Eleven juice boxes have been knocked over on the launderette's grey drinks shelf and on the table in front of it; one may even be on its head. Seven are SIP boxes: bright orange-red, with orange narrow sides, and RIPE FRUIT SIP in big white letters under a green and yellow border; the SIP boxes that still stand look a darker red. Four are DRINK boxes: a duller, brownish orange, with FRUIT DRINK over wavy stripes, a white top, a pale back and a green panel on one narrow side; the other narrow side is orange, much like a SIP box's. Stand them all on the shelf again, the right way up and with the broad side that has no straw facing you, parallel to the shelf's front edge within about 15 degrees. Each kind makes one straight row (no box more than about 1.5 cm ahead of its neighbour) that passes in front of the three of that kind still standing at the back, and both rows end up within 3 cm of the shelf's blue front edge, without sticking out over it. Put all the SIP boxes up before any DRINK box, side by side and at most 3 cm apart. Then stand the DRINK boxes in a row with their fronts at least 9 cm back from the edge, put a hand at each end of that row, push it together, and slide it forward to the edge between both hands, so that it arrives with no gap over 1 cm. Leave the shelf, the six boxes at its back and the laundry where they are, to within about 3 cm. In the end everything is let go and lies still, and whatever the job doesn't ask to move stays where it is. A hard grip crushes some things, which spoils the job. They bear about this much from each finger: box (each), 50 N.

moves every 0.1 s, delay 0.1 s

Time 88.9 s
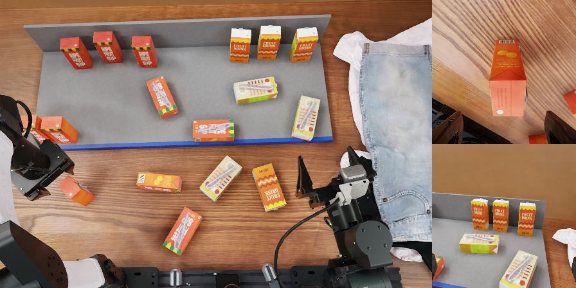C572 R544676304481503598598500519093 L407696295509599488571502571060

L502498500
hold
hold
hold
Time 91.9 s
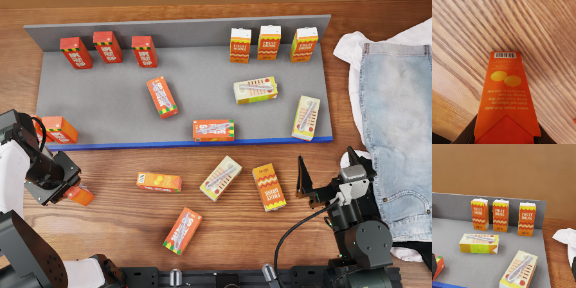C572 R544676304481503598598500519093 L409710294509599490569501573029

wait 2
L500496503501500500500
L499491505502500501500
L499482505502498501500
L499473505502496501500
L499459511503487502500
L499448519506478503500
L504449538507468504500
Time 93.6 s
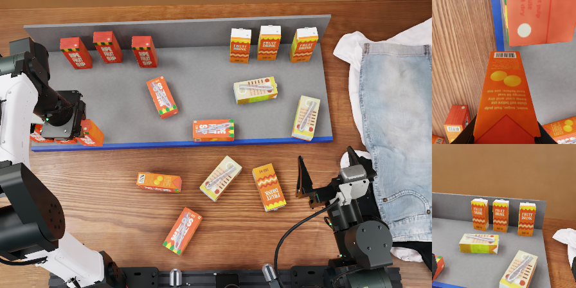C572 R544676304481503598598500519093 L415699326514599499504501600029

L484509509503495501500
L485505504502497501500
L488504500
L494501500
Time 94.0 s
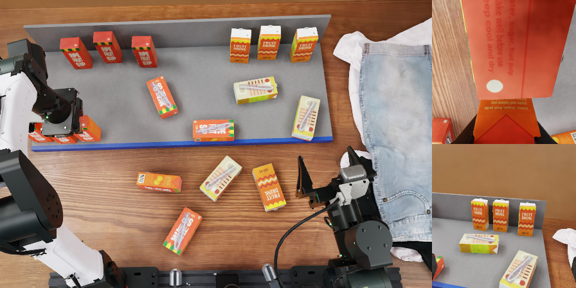C572 R544676304481503598598500519093 L412703329514599501499499600029

L496498500
L496496500
L496496500
L496496500
L497496500
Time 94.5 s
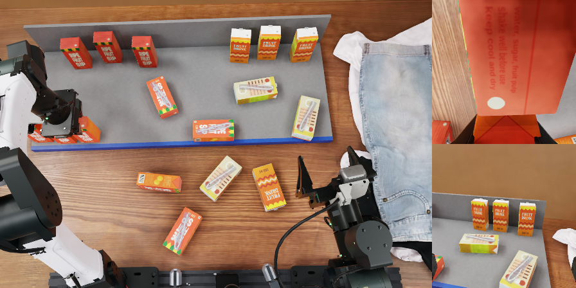C572 R544676304481503598598500519093 L411704328514599501499499600029

L498496501
L499496501
L499496501
L499496501
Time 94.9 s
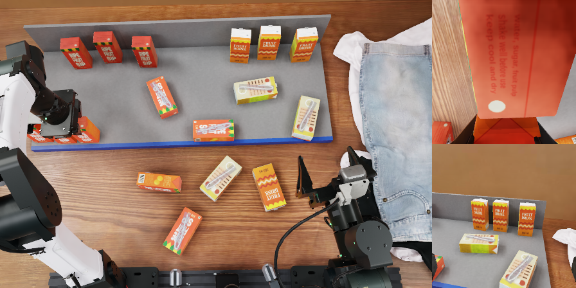C572 R544676304481503598598500519093 L411704328514599501499499600029

L499496501
L499496501
L499496501
L499496501
L499496501
L499496501
L499496501
L499496501
L499496502
L499497502
L499497502
L500498501
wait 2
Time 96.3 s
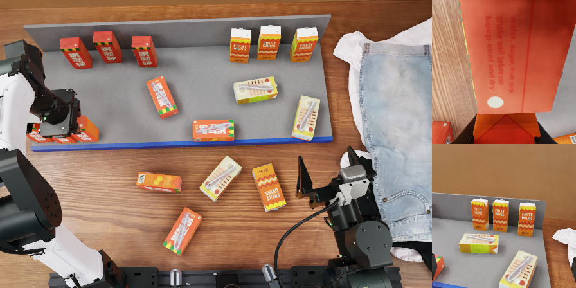C572 R544676304481503598598500519093 L411703329514599502499498600029

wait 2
L501505499499499500500
L501510499497499499500
L501511498497499499500
L501513498496500499500
L501513498496499499521
L501513498496499499521
L501513498496499499512
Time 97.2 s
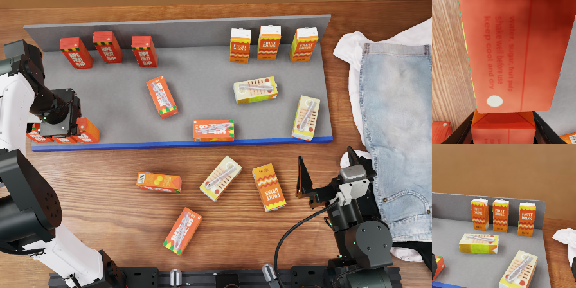C572 R544676304481503598598500519093 L411703329514599502499498600049

L501513498496500499500
L501513498496499499500
L501513498496499499500
L499504500498499499520
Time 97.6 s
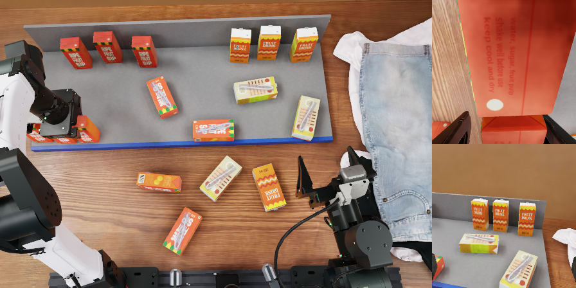C572 R544676304481503598598500519093 L411705328514599500499500600049

L497494503501499500520
L495481503503499501510
L494474501
L495465498501502503500
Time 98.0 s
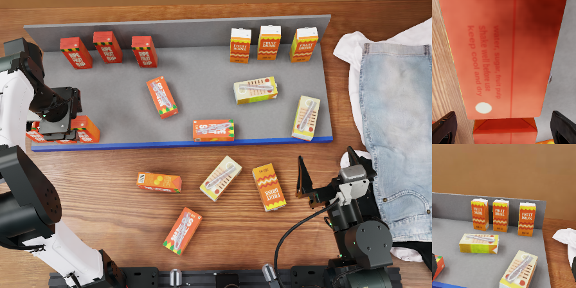C572 R544676304481503598598500519093 L410702329514599501499499600069

L497457499502505505500
L509459503504516512505
L521464505506525517505
L536473508509535523500
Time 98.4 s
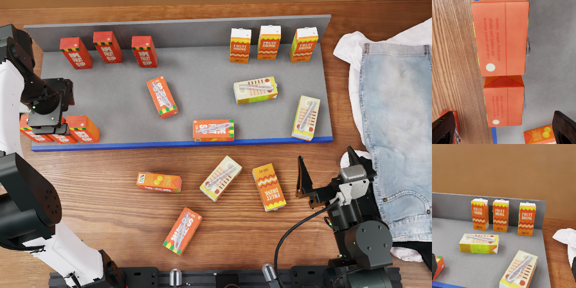C572 R544676304481503598598500519093 L412692331507600501509499600073

L542478509511540526500
L542486507512541528500
L541493504510539529500
L540498505511538531500
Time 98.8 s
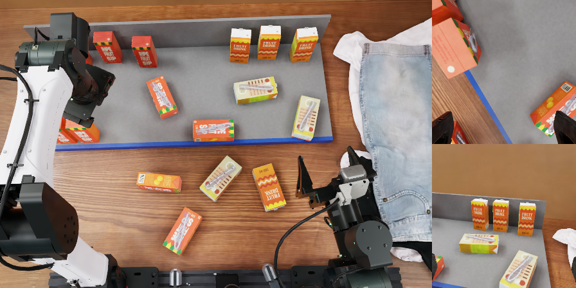C572 R544676304481503598598500519093 L432687338485596522556489582073

L541500506513537532500
L541508505515534532500
L541516504516531532500
L536532502514525529500
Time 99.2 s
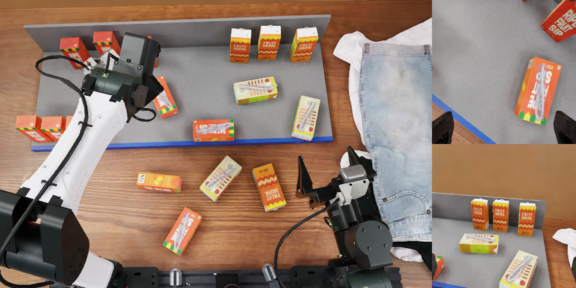C572 R544676304481503598598500519093 L451691345476582552584491554073

L532544501513519525500
L520541499507512517500
L511539495501507512500
L502524494499503508500
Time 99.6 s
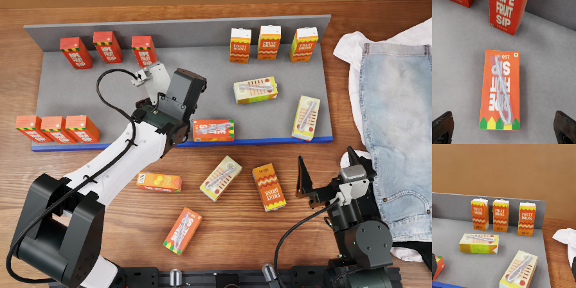C572 R544676304481503598598500519093 L461701347475572564591495541073

L499512493499501506500
L497508492498501505500
L497507492498501505500
L498507492498501505500
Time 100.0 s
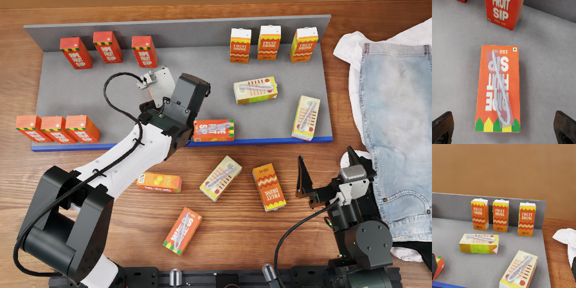C572 R544676304481503598598500519093 L461702348474572565591496541073

L498507492498501505500
L498506494498501504500
L498505496
L499503498
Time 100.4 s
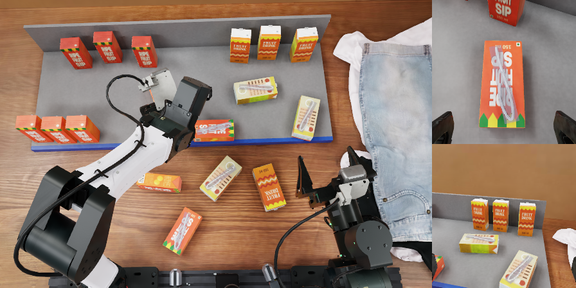C572 R544676304481503598598500519093 L461703346472571564592500540073

L499502498
hold
hold
hold
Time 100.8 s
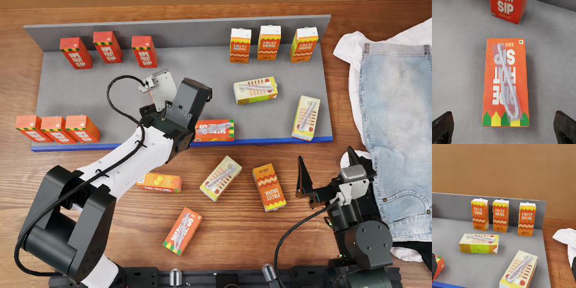C572 R544676304481503598598500519093 L460704346471572564592501540073

hold
L498503501
L496506502499500500500
L494514508
L492521513499502500500
L491527516
L488530517498501499500
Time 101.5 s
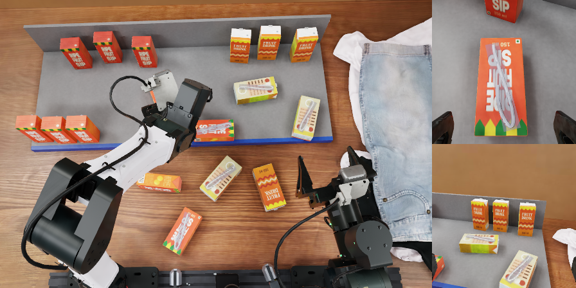C572 R544676304481503598598500519093 L460709349471571565592502539073

L491526517
L493521514
L496513512500500498500
L498507511501500497500
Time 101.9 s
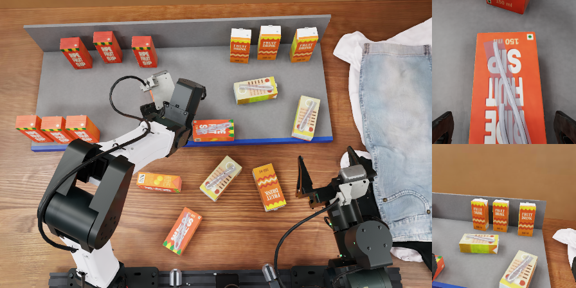C572 R544676304481503598598500519093 L457718352471571564592504539073

L499502509501500497494
L498499508501500497494
L499497508501500497489
L499497508502500496489
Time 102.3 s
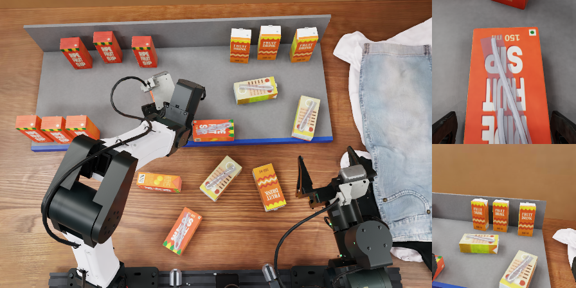C572 R544676304481503598598500519093 L457719353471571564592504538062

L499497508502500496489
L499498507501500496489
L499499505500500498489
L501498504501500498489
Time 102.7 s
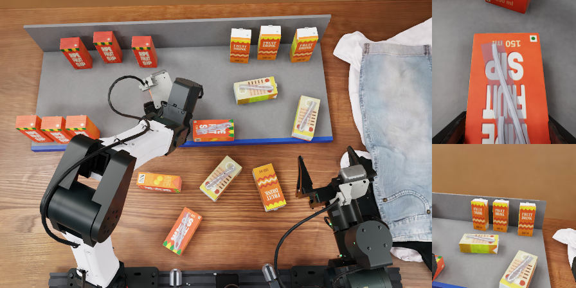C572 R544676304481503598598500519093 L457719354472572564592501538047

L501497504501499499489
L500497504501499499494
L501497504501500499494
L501497503501500500494
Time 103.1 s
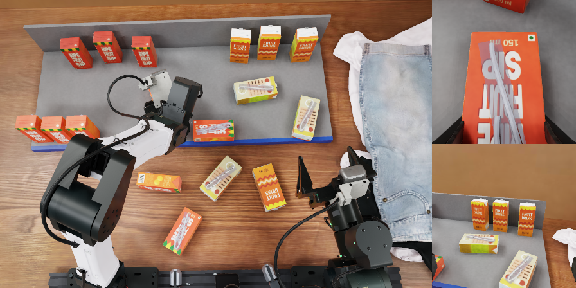C572 R544676304481503598598500519093 L457719354473572564592501539046

L501497502501500500504
L501498502
L501498501
L501498501
L501498501
L501498501
L500498501
L500498501
L500498501
L500498501
L500498501
L500498501
L500498501
hold
L501493502
L501487503502500500500
L501478502500503503500
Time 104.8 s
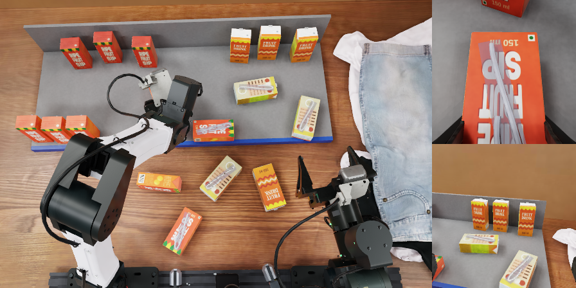C572 R544676304481503598598500519093 L457717356473571565592500539046

L500471500498506507500
L499461500492514517500
L498452502488522526500
L495453501484527531500
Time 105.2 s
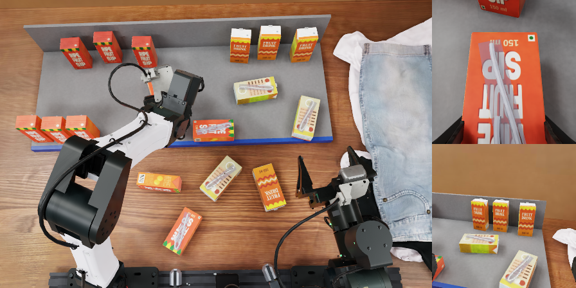C572 R544676304481503598598500519093 L457713354470575558595518527046

L492458498482529534500
L490466493479530534500
L488469490477531534500
L487472488476532532500
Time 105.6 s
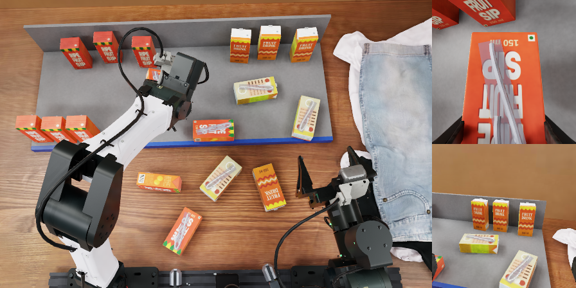C572 R544676304481503598598500519093 L454705352461578549586550489046

L486475487475532532500
L485478486473533531500
L484479485472533530500
L484482485471533529500
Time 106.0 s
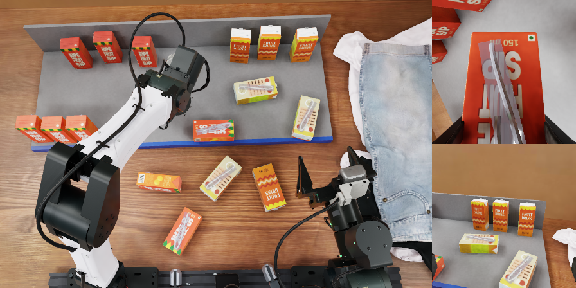C572 R544676304481503598598500519093 L451701347452578539557562447046

L483485484470532528500
L482487484468532527500
L481489484467532526500
L481493483465532525500
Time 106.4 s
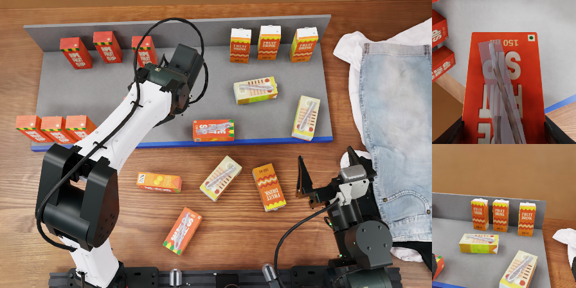C572 R544676304481503598598500519093 L446697340443576530515546412046

L480497482463532525500
L482508483465529522500
L482516484466526520500
L485524486475517515500
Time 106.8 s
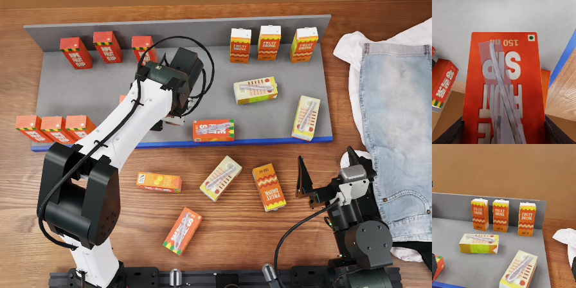C572 R544676304481503598598500519093 L443698337437574525484520403046

L487530486482510511500
L489527487489504508500
L490521489493501506500
L491513490495500505500
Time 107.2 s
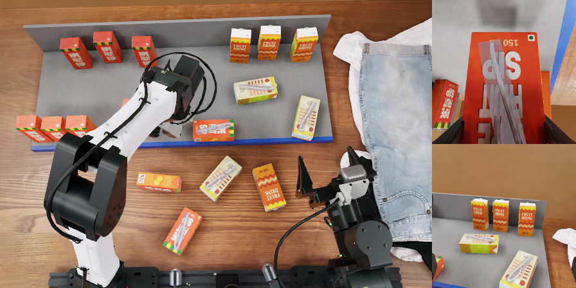C572 R544676304481503598598500519093 L442705336435572523475508403046

L491509490495500505500
L490508489495500505500
L491508489495500505500
L491508489495499505500
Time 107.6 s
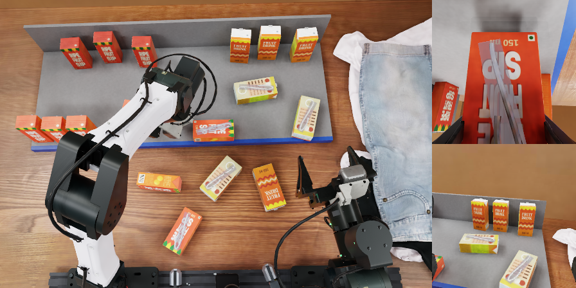C572 R544676304481503598598500519093 L442705336435572523475508403046

L491508489495499505500
L492507491496499504500
L494503493498499503500
L496501496
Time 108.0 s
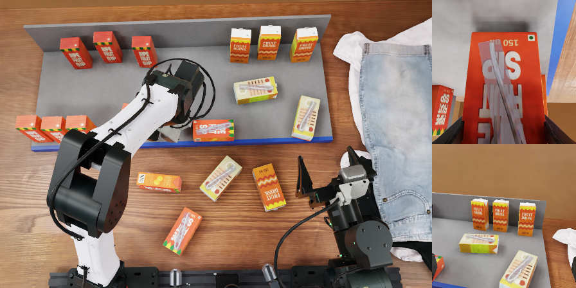C572 R544676304481503598598500519093 L440707334432571520475504403046

L498499498
hold
hold
hold
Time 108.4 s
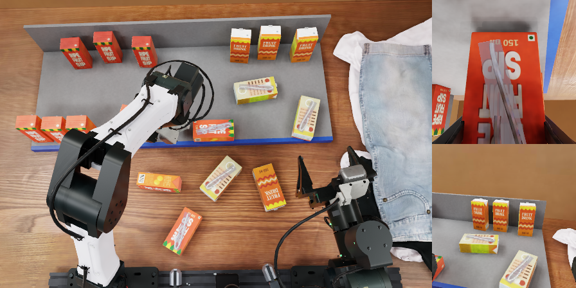C572 R544676304481503598598500519093 L439707334431570520475503403046

hold
L500503500499500500500
L500506499
L500507499498500500500
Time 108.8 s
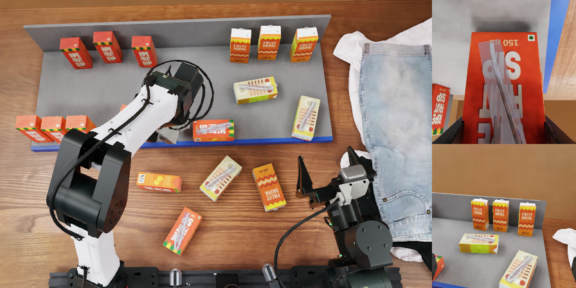C572 R544676304481503598598500519093 L439707333431570520476503403046

L500507499
L501505500498500500519
L501503500499501500519
L502503501499500499511
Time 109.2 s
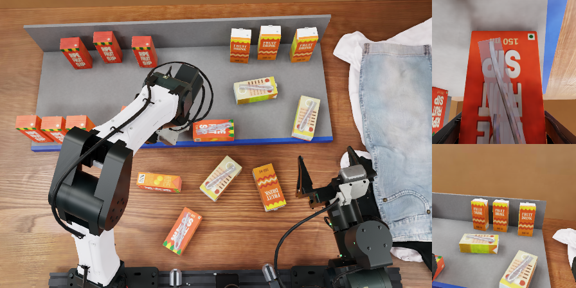C572 R544676304481503598598500519093 L439708333430569519476502403064

L502504500
L503504500
L503503500
L508501501496500488520
L512498501492501478520
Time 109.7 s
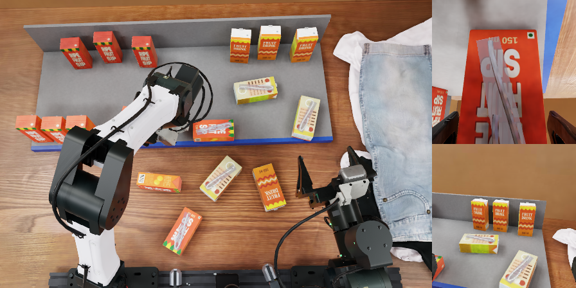C572 R544676304481503598598500519093 L439710333432572516477500403079

L517496501487502463510
L523493500484503451500
L523487501488505445500
L524483503494506444500
